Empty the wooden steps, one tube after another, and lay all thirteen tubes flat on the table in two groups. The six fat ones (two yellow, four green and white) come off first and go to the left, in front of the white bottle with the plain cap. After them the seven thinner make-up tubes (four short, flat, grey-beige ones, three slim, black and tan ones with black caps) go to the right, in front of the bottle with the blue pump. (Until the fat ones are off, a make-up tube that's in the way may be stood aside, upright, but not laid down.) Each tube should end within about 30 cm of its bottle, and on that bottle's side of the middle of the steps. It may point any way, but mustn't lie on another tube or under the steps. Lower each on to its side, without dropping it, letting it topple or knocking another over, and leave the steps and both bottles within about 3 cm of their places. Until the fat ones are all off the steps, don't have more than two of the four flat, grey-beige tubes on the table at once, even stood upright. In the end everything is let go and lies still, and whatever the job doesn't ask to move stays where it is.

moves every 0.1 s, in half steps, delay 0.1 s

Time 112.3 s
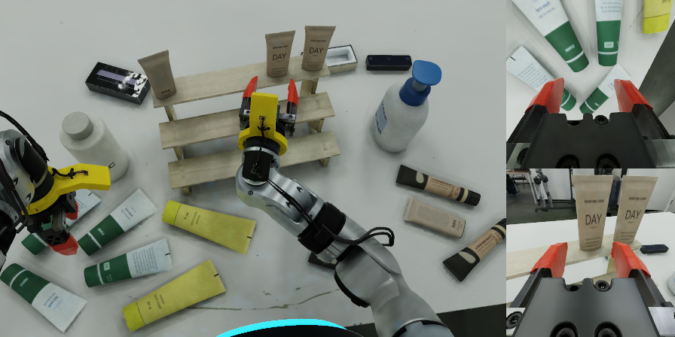C565 R506622345520505598598499480048e535625273 L433638287506597476531475408055e436583254

R496488499508502503500
R488486496506498503500
R484484496506496503500
R483484493504494503500
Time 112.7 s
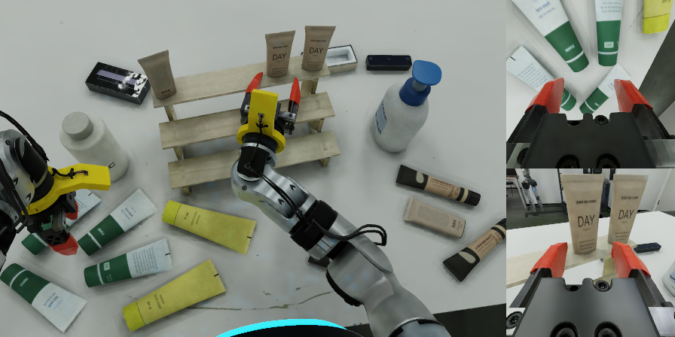C565 R508622346523504597597499477048e533625273 L433638287506597476531475408055e436583254

R484486496504494501500
R488490496
R494496499
R496498499
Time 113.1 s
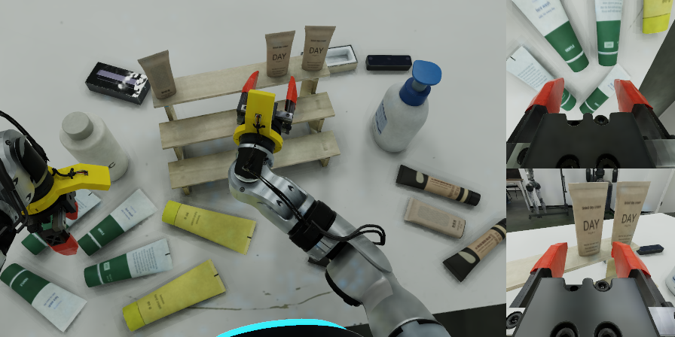C565 R506620345521503598598500479048e533624274 L433638287506597476531475408055e436583254

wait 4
R504500517
R509500536
R515502547
R519506549
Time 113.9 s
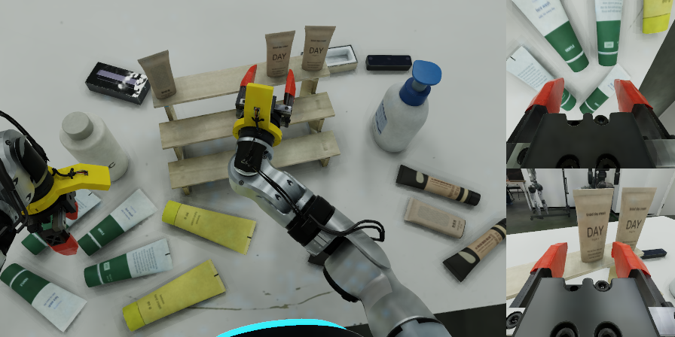C565 R506619350520501598598500480048e531622275 L433638287506597476531475408055e436583254

R514508539
R513510532
R509508518500502502480
R507506509500502502480
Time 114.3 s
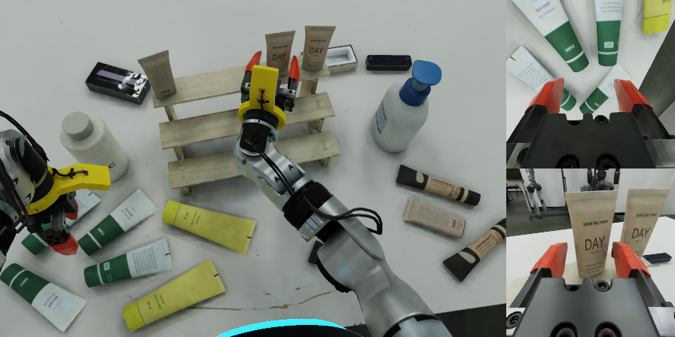C565 R508620355521502598598500479040e529619277 L433638287506597476531475408055e436583254

R504502503500502502488
R504502501498500500494
R504502501498500500495
R502502500500500500495
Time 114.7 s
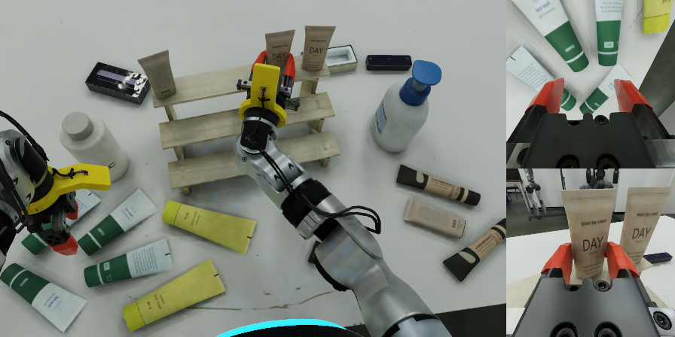C565 R508620355521502598598500479033e528618277 L433638287506597476531475408055e436583254

R504494501500502500505
R504488501
R500478498
R501466496
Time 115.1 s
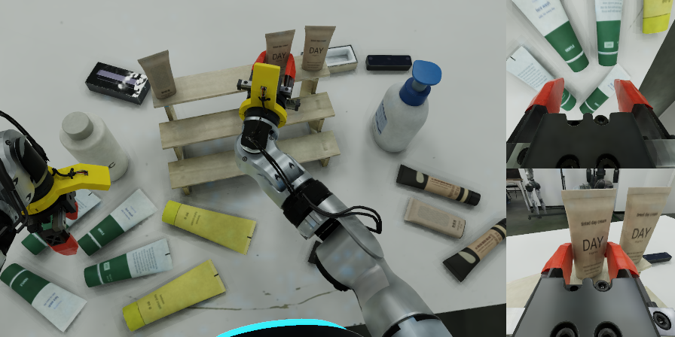C565 R508619355521503598598500479032e529618277 L433638287506597476531475408055e436583254

R499472496
R498482498
R500492500
R500492500
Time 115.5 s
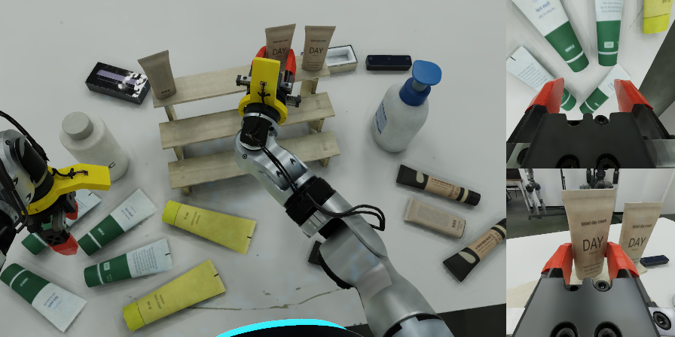C565 R508617355521503598598500479032e530618277 L433638287506597476531475408055e436583254

R502492500
R502494500
R502496500
hold
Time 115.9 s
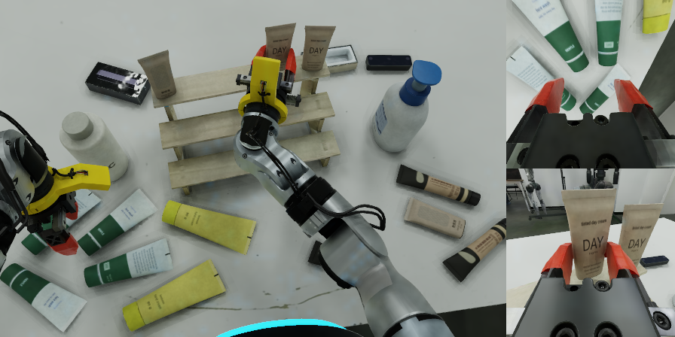C565 R508616355521503598598500479032e530618277 L433638287506597476531475408055e436583254

hold
hold
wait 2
R496496487492490497500
R494492473487482494500
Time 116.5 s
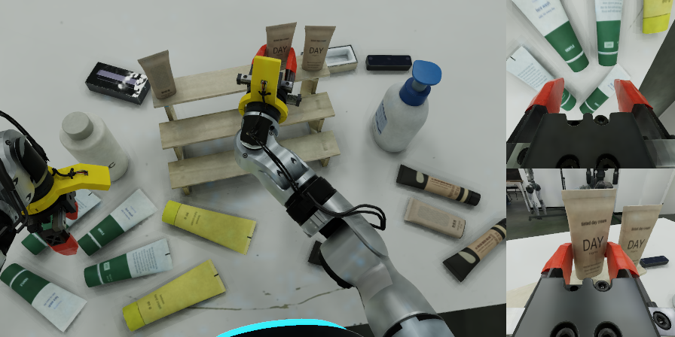C565 R508616355520503598598500480032e532618278 L433638287506597476531475408055e436583254

R497498463474466486500
R494510461465454480500
R506524458459446478500
R515540456457444479500
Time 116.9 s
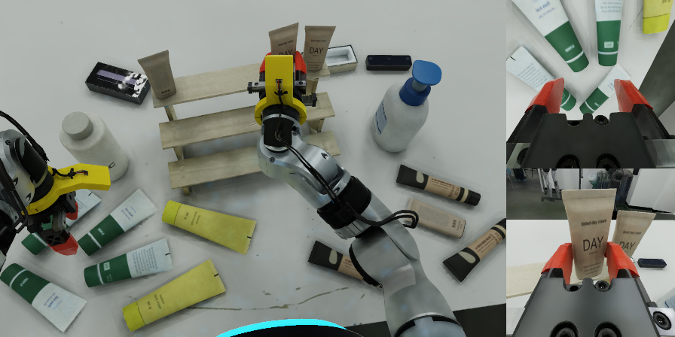C565 R509615349499519598599488503032e544618277 L433638287506597476531475408055e436583254

R532554446454442481500
R544562440452444481500
R550568427450444480500
R560568422450448480500
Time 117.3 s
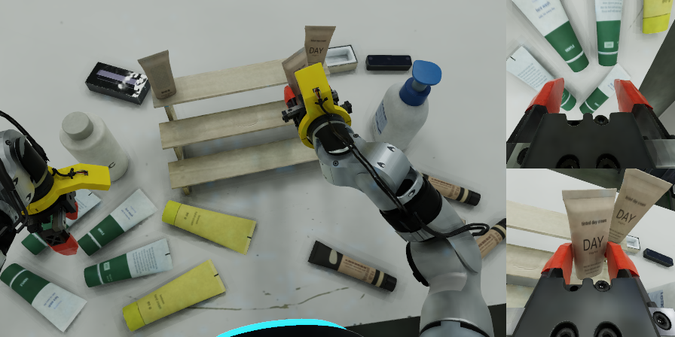C565 R518624339473545585589479540032e561614274 L433638287506597476531475408055e436583254

R568564415447454478500
R568558409445458475500
R569556405444464471500
R569552403444466469500
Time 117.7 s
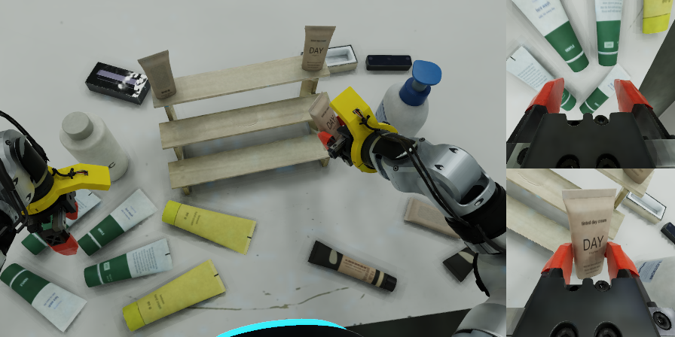C565 R530634324463573557571483568032e573604268 L433638287506597476531475408055e436583254

R571548404444470467500
R575542406445472465500
R575544404443474463500
R577544405445476461500
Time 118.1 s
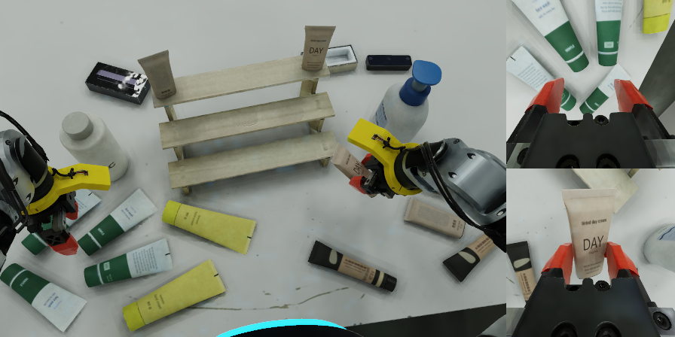C565 R541640307472593523552495585032e578595265 L433638287506597476531475408055e436583254

R572546412449480464500
R567546419452482466500
R552550439463486474500
R545554456473490478500
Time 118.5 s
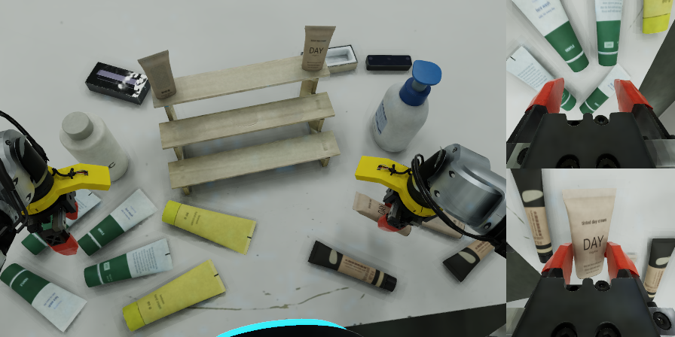C565 R551647293490599494540510591032e578591264 L433638287506597476531475408055e436583254

R528552478486496488500
R516550490491500495500
R510538500
R507528505
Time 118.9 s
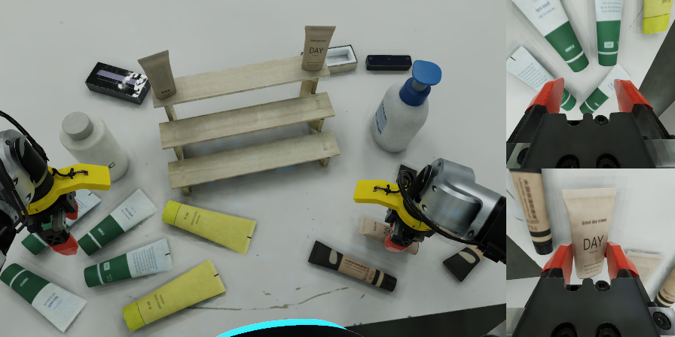C565 R553655290495599486537515592032e578593265 L433638287506597476531475408055e436583254

R508520503
R508516503
R508510501500504500518
R508506503500504500518
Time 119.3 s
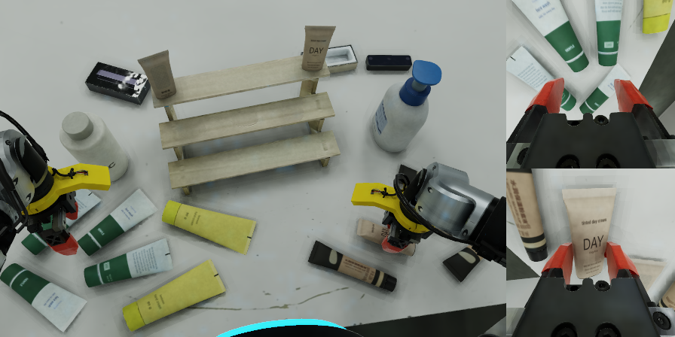C565 R553657290495599486536514592038e577595265 L433638287506597476531475408055e436583254

R508506501500506498511
R510504502500506498500
R508504501
R504502501
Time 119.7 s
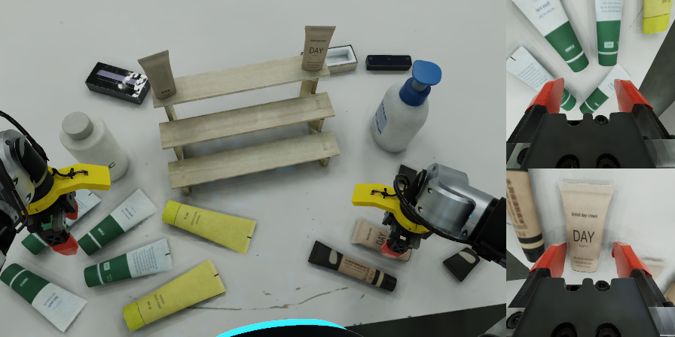C565 R554657290496599487537514592049e577595265 L433638287506597476531475408055e436583254

hold
hold
hold
hold
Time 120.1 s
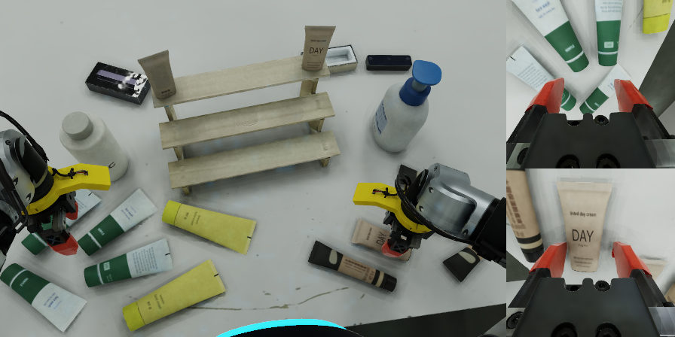C565 R554657290495599487538514591049e578595265 L433638287506597476531475408055e436583254

R500480500
R500460500
R492442511506502503500
R483438520510504503500
R462450551525510510500
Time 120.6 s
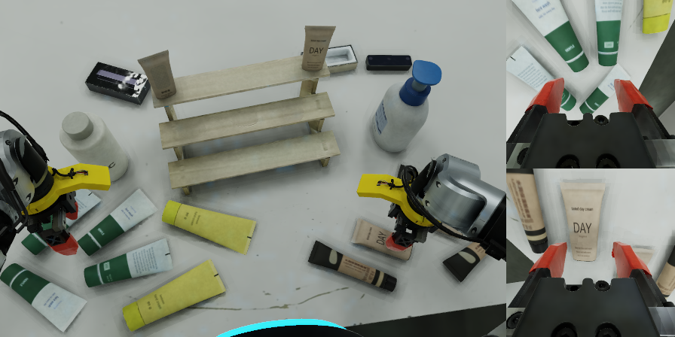C565 R554649293495599491540510591049e577593265 L433638287506597476531475408055e436583254

R444464576536516516500
R430474599547522521500
R429476607553526524500
R433468607559530527500
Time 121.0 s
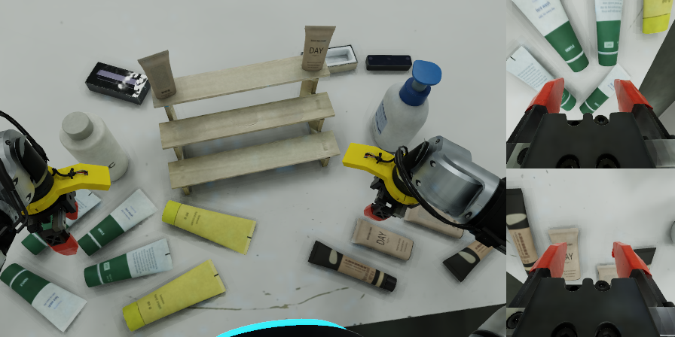C565 R543645307485597516549493587049e574597269 L433638287506597476531475408055e436583254

R437460606560532529500
R447452597560534533500
R454446590559536535500
R462440579559536537500
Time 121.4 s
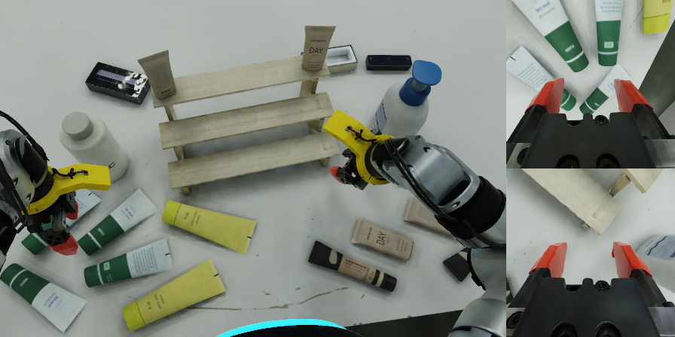C565 R533641323475583551568477570049e569609271 L433638287506597476531475408055e436583254

R465434574559534537500e475554494
R470430566559534539500e477548490
R471430560556534541500
R472432552556534543500
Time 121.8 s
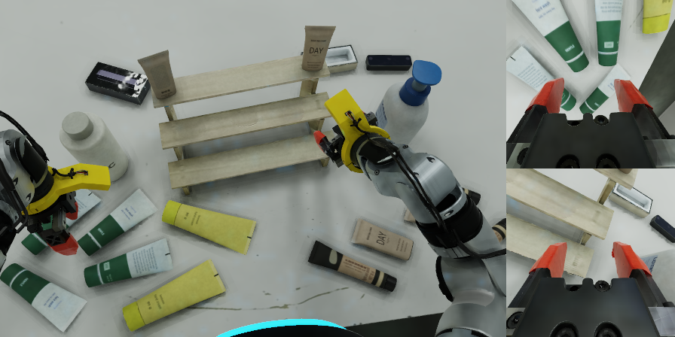C565 R527634335474557578586477545049e564619270 L433638287506597476531475408055e436583254

R474430549556534541500
R481432546559534539500
R484434542557534539500
R488448539553530534500
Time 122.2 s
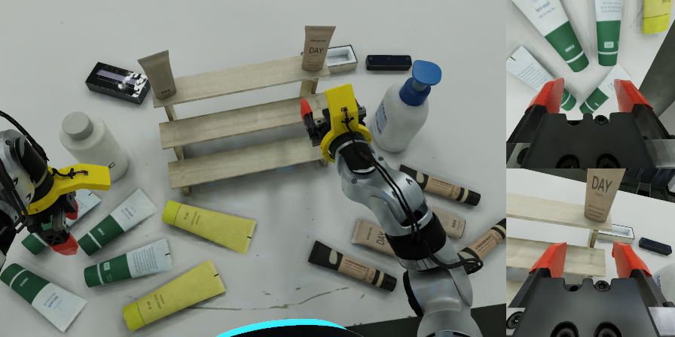C565 R524625343484525596598490519049e556628267 L433638287506597476531475408055e436583254

R486456536550526532500
R490470523533516519500
R489478508519506509500
R488478500510498502500
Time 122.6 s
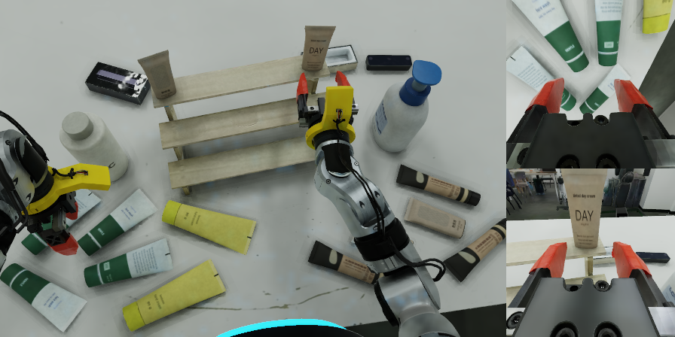C565 R525623348497506600600501503049e550631266 L433638287506597476531475408055e436583254

R480480497506496501500
R480482497506494501500
R481482495506494501500
R484486496504494499500
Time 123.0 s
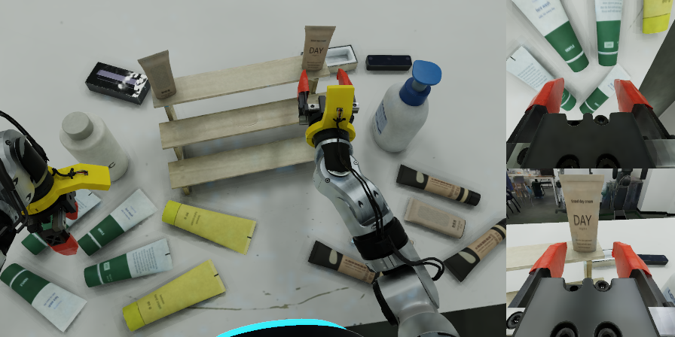C565 R524622348496504600600501504049e549631266 L433638287506597476531475408055e436583254

R490488497
R494494499
hold
hold
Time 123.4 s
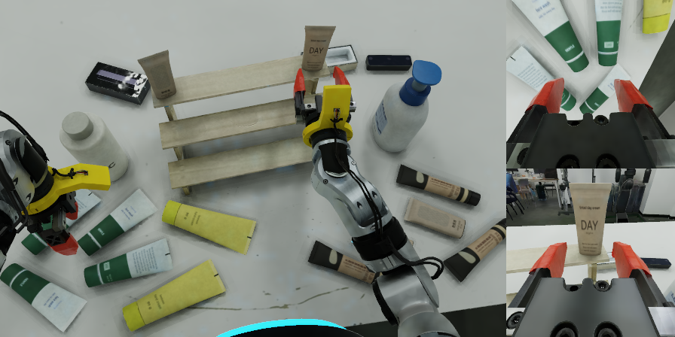C565 R523620348495503600600501505049e549631267 L433638287506597476531475408056e436583254

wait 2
R499500518
R498500538
R501504549
R503510549
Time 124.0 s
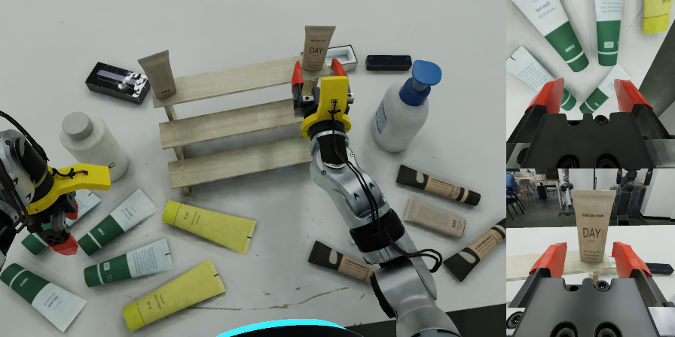C565 R522619353494502600600500506049e548629270 L433638287506597476531475408056e436583254

R504510539
R503508531
R502506516500502502480
R501504506500502502480
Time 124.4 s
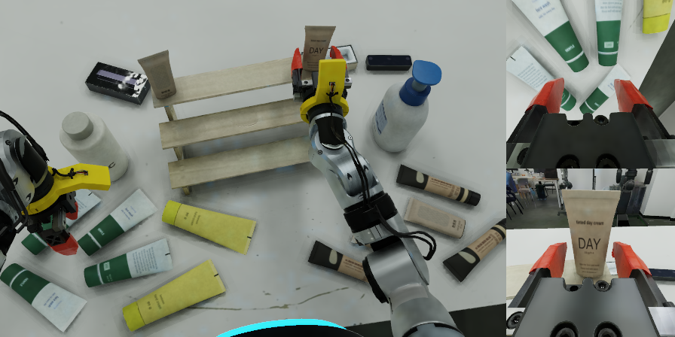C565 R523620358495503600600500505041e545626273 L433638287506597476531475408056e436583254

R500502502500500502488
R500502500500500502493
R500502500500500502494
R500500500500500502494
R500494500500500502504
R500486500
R498476498
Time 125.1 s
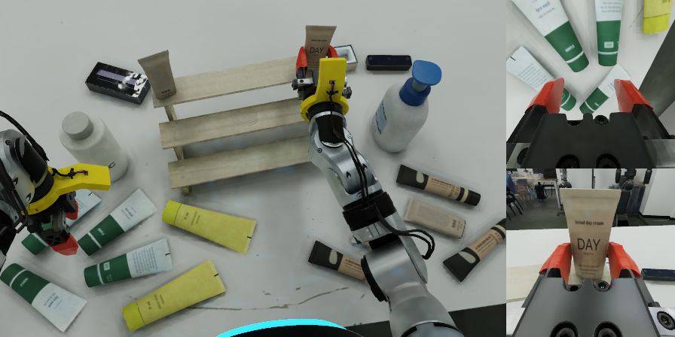C565 R523620359495503600600501505035e545625273 L433638287506597476531475408056e436583254

R499466494
R501472496
R500482498
R502490500
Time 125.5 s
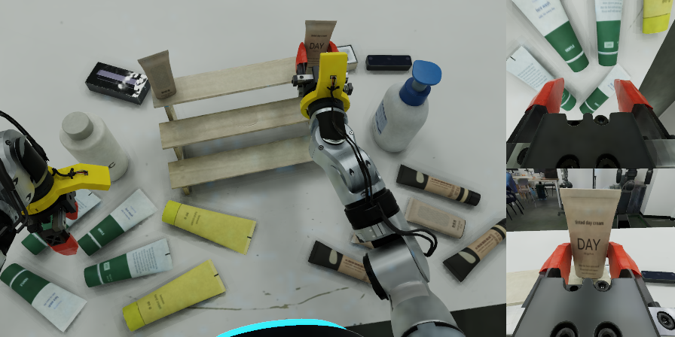C565 R522617358494503600600501506035e545625274 L433638287506597476531475408056e436583254

R502492500
R502490500
R502492500
R502492500
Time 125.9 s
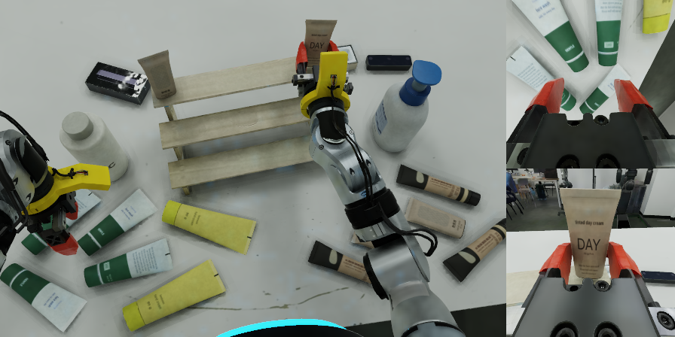C565 R522617358494503600600501506035e545625274 L433638287506597476531475408056e436583254

R500496500
hold
hold
hold
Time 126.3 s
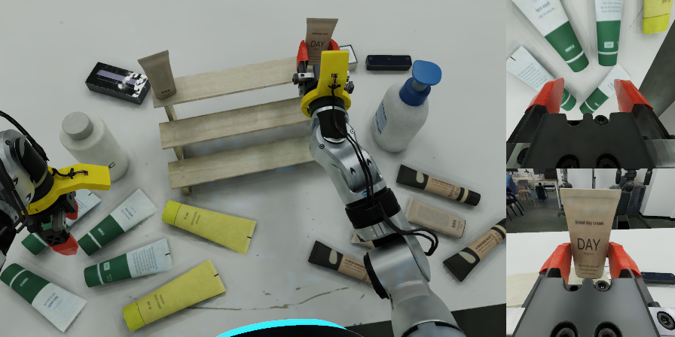C565 R523616358495503600600501505035e547624274 L433638287506597476531475408056e436583254

R499500482489490490500
R499500464480478483500
R499512453466464473500
R495528455454456467500
R495542455449452464500
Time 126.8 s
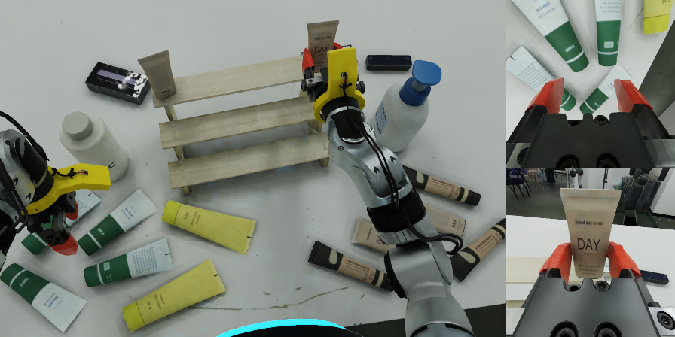C565 R523616352480520596597488523035e554621274 L433638287506597476531475408056e436583254

R495546453449452464500
R498558447447452466500
R503562442445454463500
R510570435443458463500
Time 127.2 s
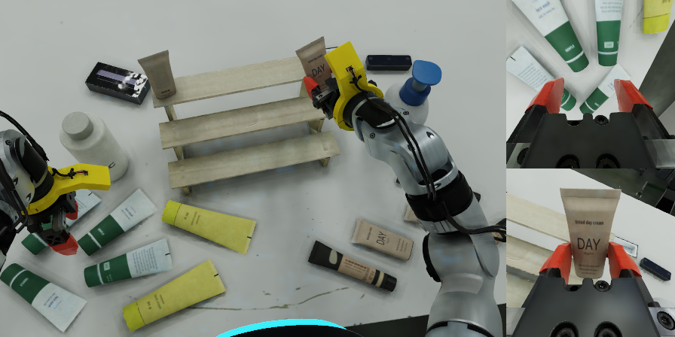C565 R522621343461551577581479555035e562611276 L433638287506597476531475408056e436583254

R513574427443460463500
R515578411439464462500
R521576402439468460500
R526578393440474458500
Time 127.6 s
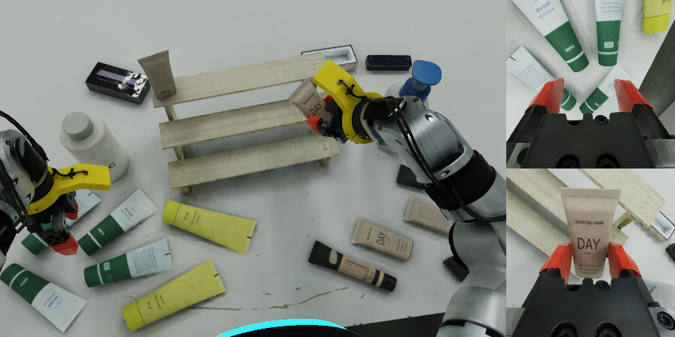C565 R523632329460580545559485579035e564601277 L433638287506597476531475408056e436583254

R527576387442478457500
R530572395444482457500
R529568405445484459500
R525570429449488462500
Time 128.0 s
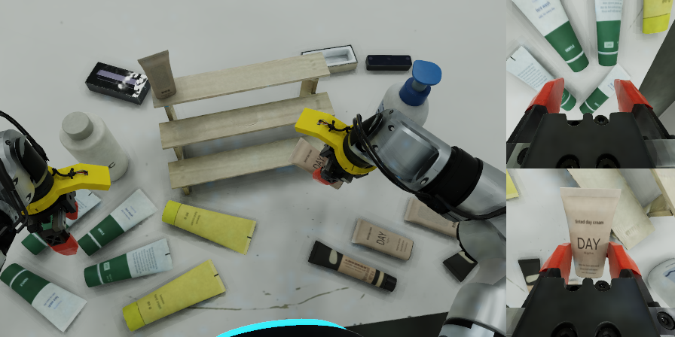C565 R526642311478597510544500590035e562597278 L433638287506597476531475408056e436583254

R520572446453488465500
R518564476468494473500
R517558494480500483500
R512542504493504493500
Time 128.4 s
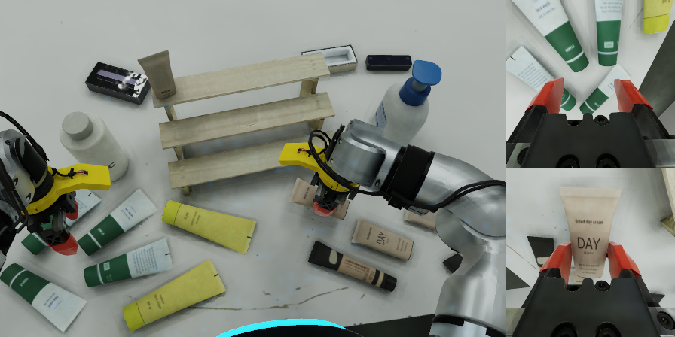C565 R527653303495599488537513592035e556596281 L433638287506597476531475408056e436583254

R509530505
R507518505e498502502
R505512507e496498501
R502508500496506499514
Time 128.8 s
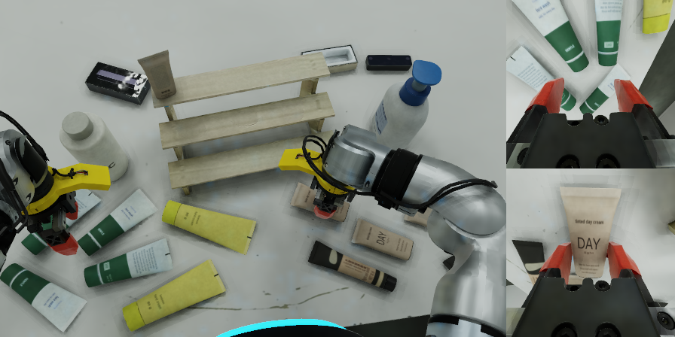C565 R528657304496599488537513592035e555598282 L433638287506597476531475408056e436583254

R504506503498504500514
R503502505500504500510
R503502505
R503500505
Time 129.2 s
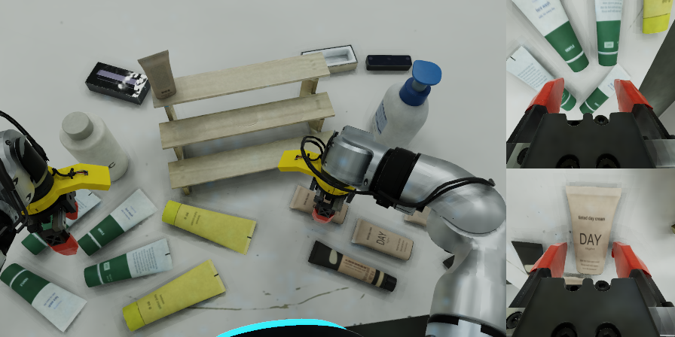C565 R528657304496599487536513592049e555598282 L433638287506597476531475408056e436583254

R503500505500506500500
R504500503
hold
hold
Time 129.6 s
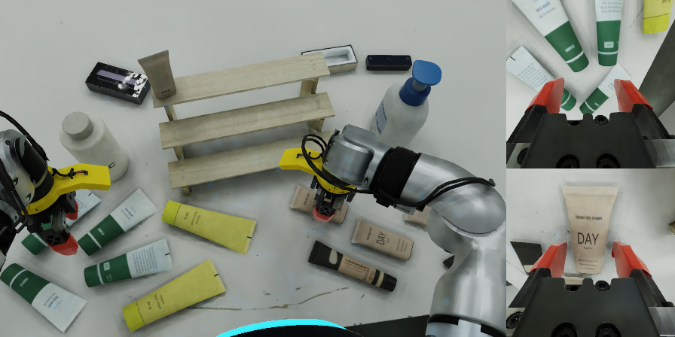C565 R528657304496599487538513592049e555598282 L433638287506597476531475408056e436583254

hold
hold
R500482500
R500460500
R487440506509502509500
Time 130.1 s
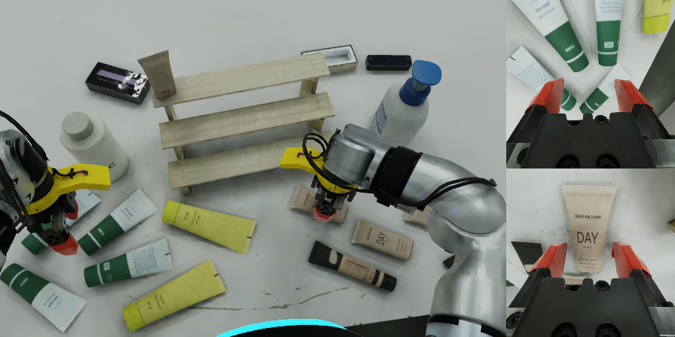C565 R529654305496599488539513591049e555597282 L433638287506597476531475408056e436583254

R472434510517502519500
R437442527533504533500
R406448544546504543500
R387454554551506552500
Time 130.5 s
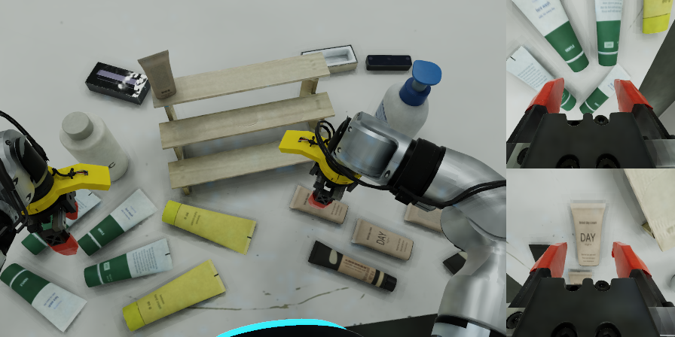C565 R521646309481598504541504591049e557596281 L433638287506597476531475408056e436583254

R376448558554508555500e486546502
R377442562554514557500e478546501
R376438558552516556500
R378434556548520558500
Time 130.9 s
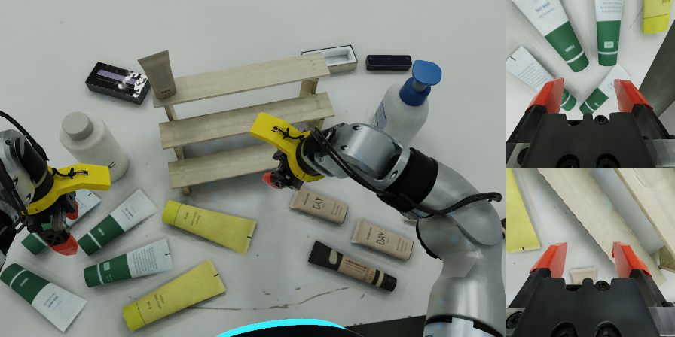C565 R501640318454582534549491587049e554605281 L433638287506597476531475408056e436583254

R384424555548526558500
R397418555544532557500
R405418554540536555500
R420420550537536552500
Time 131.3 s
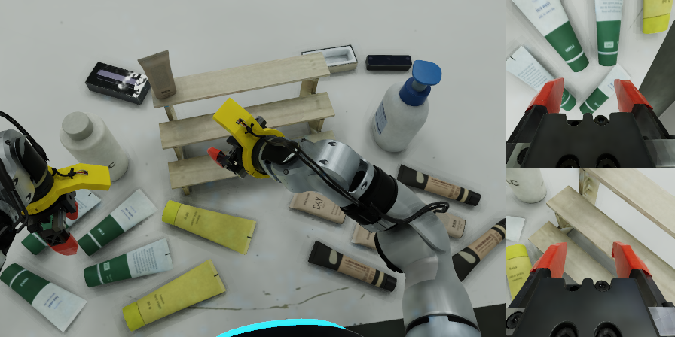C565 R481629327440553560566490574049e544614280 L433638287506597476531475408056e436583254

R429426544533536550500
R443442542530534545500
R448454539526530542500
R471470528518520527500
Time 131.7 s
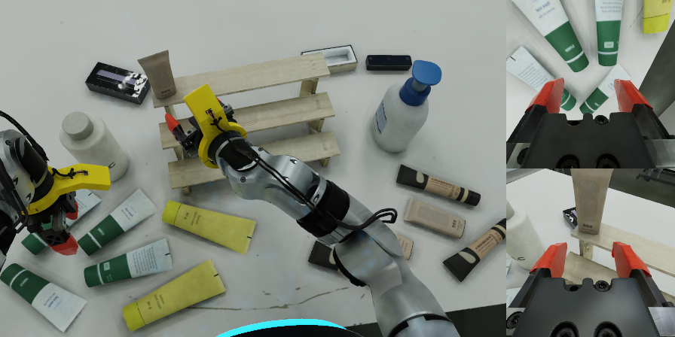C565 R470621335445527579582501557049e534619278 L433638287506597476531475408056e436583254

R484482510512508512500
R494482501510500503500
R489484492508496501500
R487488490506496501500
